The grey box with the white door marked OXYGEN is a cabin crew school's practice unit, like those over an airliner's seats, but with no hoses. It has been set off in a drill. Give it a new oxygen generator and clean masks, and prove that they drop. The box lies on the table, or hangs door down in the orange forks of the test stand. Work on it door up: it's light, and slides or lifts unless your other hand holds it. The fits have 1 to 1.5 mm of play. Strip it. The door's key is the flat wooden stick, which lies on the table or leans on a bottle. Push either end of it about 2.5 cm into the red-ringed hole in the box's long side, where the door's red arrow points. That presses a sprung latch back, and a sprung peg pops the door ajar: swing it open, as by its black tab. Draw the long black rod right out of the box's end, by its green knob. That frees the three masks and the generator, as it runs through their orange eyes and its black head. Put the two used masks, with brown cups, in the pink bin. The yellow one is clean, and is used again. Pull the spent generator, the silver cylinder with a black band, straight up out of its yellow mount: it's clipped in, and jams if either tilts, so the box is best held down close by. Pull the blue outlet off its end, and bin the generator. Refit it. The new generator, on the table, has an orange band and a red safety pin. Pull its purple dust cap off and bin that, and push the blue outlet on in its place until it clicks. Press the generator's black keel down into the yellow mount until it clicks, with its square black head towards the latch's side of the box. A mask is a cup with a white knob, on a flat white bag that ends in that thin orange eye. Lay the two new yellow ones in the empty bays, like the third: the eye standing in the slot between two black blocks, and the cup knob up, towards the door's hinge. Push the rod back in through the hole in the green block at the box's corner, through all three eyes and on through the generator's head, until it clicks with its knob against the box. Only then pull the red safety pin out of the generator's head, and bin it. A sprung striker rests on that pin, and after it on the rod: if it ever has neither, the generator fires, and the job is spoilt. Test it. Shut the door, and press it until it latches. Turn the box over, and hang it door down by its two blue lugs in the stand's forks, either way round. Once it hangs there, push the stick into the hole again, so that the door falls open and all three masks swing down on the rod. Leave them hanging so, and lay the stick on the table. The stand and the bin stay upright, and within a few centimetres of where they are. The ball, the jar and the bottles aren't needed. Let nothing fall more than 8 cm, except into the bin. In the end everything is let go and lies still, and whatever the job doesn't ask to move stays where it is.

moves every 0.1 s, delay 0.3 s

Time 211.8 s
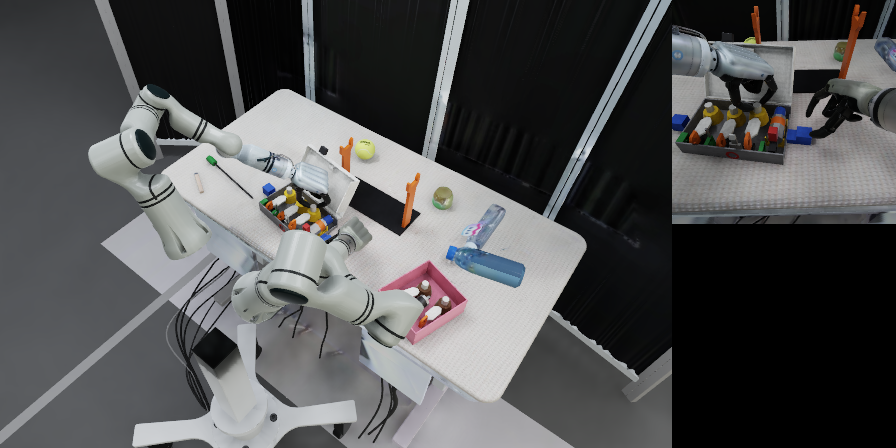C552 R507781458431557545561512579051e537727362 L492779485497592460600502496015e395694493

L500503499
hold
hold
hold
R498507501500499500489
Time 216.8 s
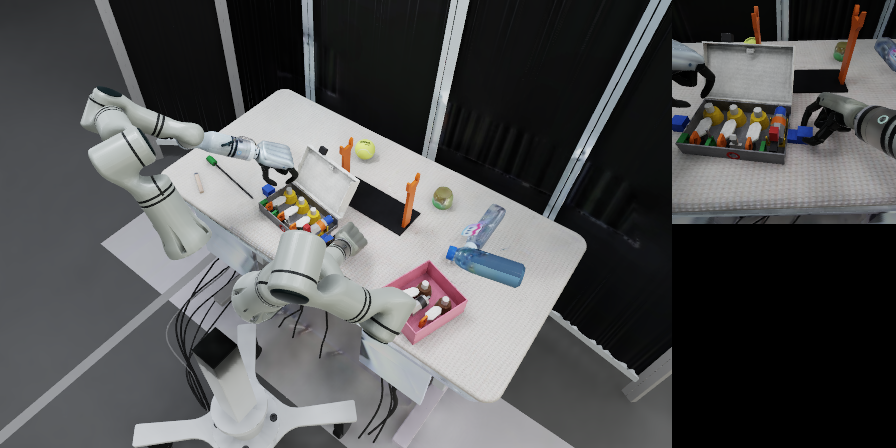C552 R504788460431557544560512579027e535729365 L467772502508593463598499519026e370690485

L471501520501492499500
L470502520501492499500
L471502519500491499500
L471501520500491499500
L471501520500492499500
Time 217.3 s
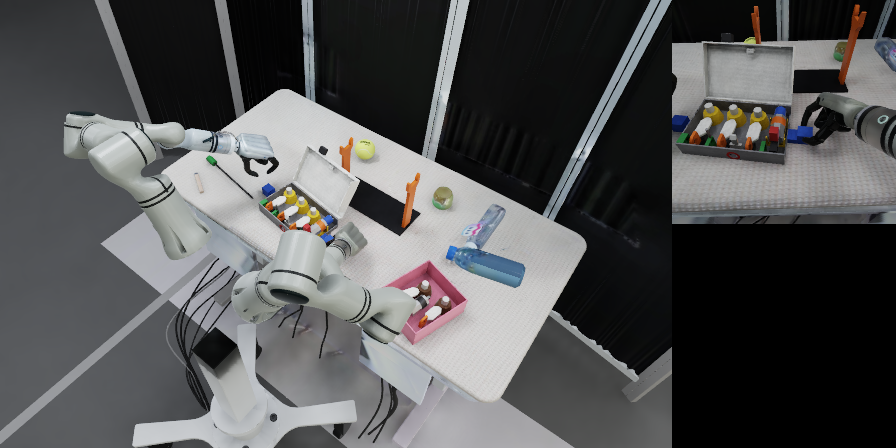C552 R504788460431557544560512579027e535729365 L451773514514593467594498534026e357698471

L472502519500492498500
L472502519500492498500
L472502519500491498500
L472501519500491499500
L472501519500492499500
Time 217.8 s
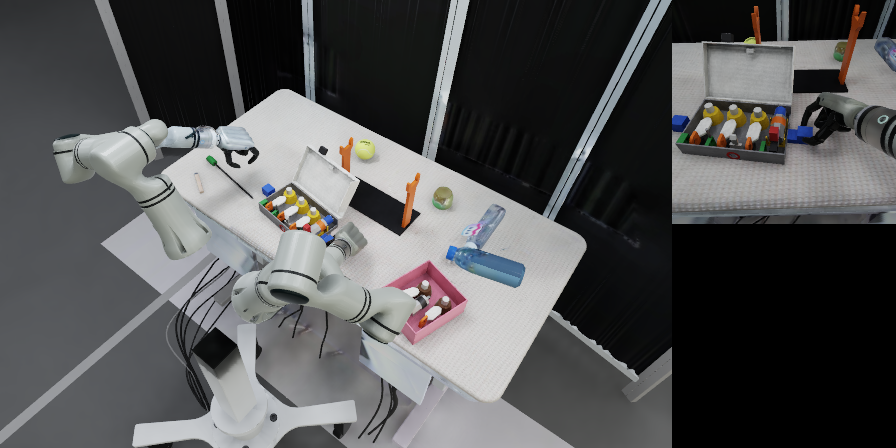C552 R504788460431557544560512579027e535729365 L437774524519594471589496546026e353706460

L471501520501492499500
L472501519500492498500
L472501519500492498500
L473501519501492499500
L476501517500493499500
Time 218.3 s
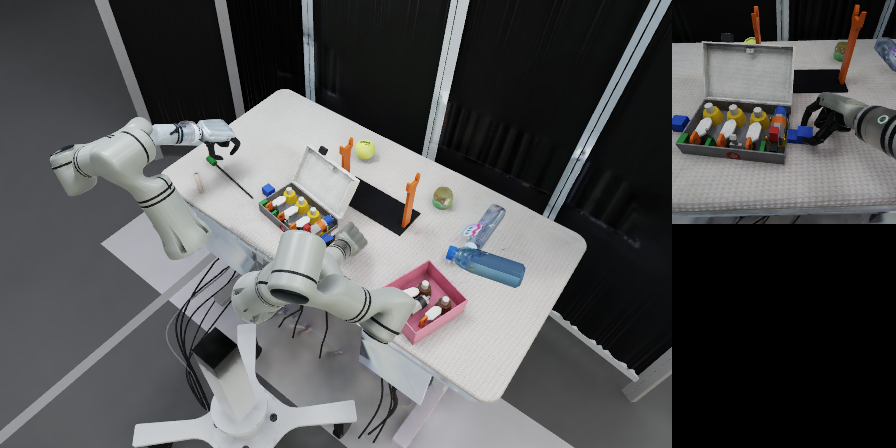C552 R504788460431557544560512579027e535729365 L420775535525594476580494559026e353710454

L484501512500495499500
L490506508500497499500e507510498
L495510504500498499500
L496512503
L498509503
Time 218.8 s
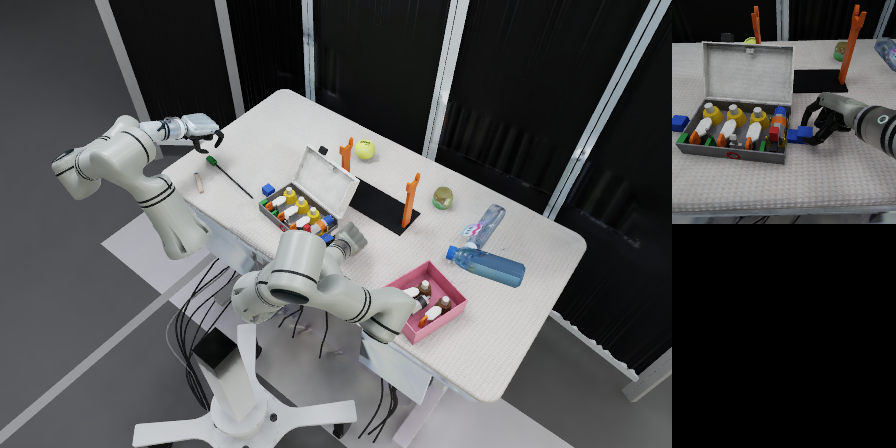C552 R504788460431557544560512579027e535729365 L408776543529594480573493568026e354713453

L499506503500499499500
L499505503
L498506502
L498506502500499499500
L499505502
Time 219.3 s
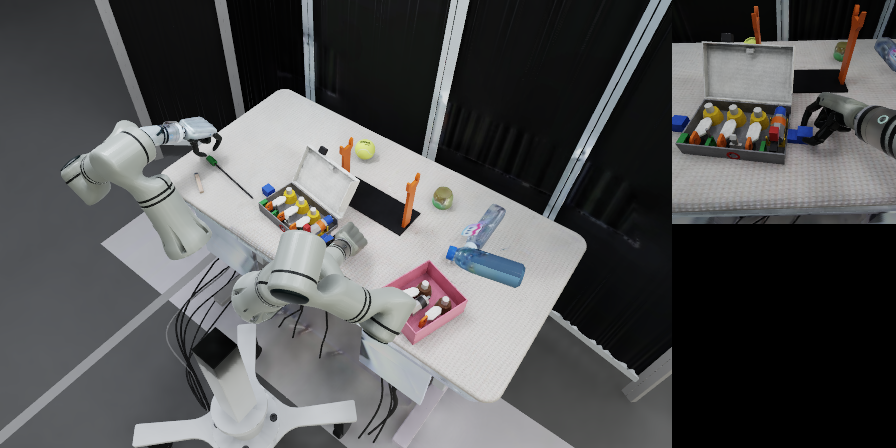C552 R504788460431557544560512579027e535729365 L406781545529594481571492570026e357717453

L501502502
hold
hold
hold
hold
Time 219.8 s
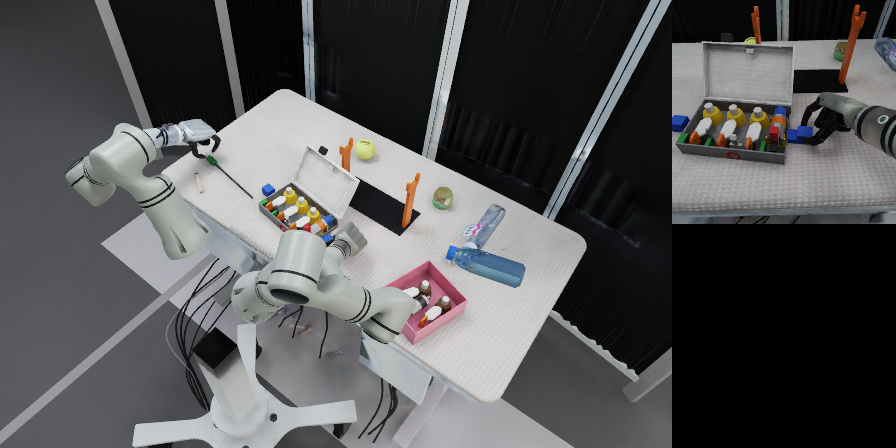C552 R504788460431557544560512579027e535729365 L404783546530593481570492571026e359719453

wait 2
L500506500
L500510500
L501511499
L502506500
L501505500
L500506500
L500507499
